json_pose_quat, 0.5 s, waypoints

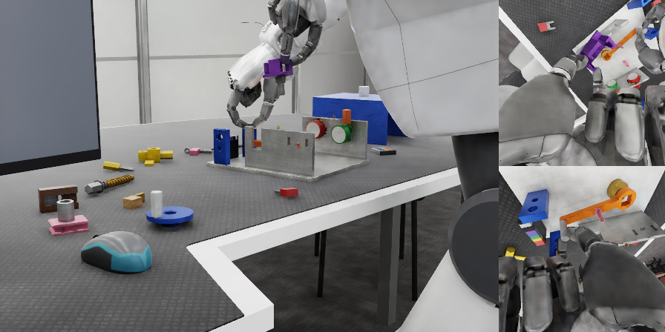R 453 12 82, 1 -1 -100, -73 -69 -1, 9, tips -47 -88 192, -45 -103 192, -28 -79 94, -8 -80 88, 11 -86 81. L 310 63 218, 28 20 -94, 26 -96 -13, 14, tips -46 87 187, -46 113 190, -26 85 90, -5 87 85, 13 92 75. Camera -397 926 251, 67 -72 -20, -73 -68 0
{"right": {"position": [0.453, 0.012, 0.082], "rotation": [0.000, 0.918, -0.395, 0.008], "gripper": 0.009, "thumb": [-0.047, -0.088, 0.192], "index": [-0.045, -0.103, 0.192], "middle": [-0.028, -0.079, 0.094], "ring": [-0.008, -0.080, 0.088], "little": [0.011, -0.086, 0.081]}, "left": {"position": [0.310, 0.063, 0.218], "rotation": [0.083, -0.977, -0.120, -0.154], "gripper": 0.014, "thumb": [-0.046, 0.087, 0.187], "index": [-0.046, 0.113, 0.190], "middle": [-0.026, 0.085, 0.090], "ring": [-0.005, 0.087, 0.085], "little": [0.013, 0.092, 0.075]}}

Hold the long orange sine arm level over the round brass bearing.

{"right": {"gripper": 0.000}, "left": {"position": [0.326, -0.001, 0.156], "rotation": [0.032, -0.963, -0.116, -0.242], "gripper": 0.000, "thumb": [-0.046, 0.087, 0.188], "index": [-0.046, 0.112, 0.189]}}
